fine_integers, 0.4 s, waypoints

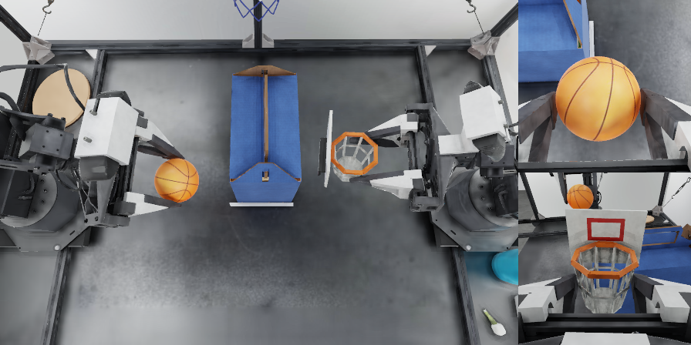R 25 -147 249, 7 94 -33, 100 -9 -4, 56. L -11 126 261, -1 -65 -76, -100 1 0, 63. Camera -127 0 688, 29 1 -96, 0 -100 -1
2507,-14652,24937,-15400,-13661,-10506,5631,-1057,12584,26101,17975,-18240,6620,6298

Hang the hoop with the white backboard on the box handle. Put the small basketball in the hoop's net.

10132,-7870,25383,-13900,-13837,-11385,4236,2180,8008,31513,18311,-16303,8359,4810
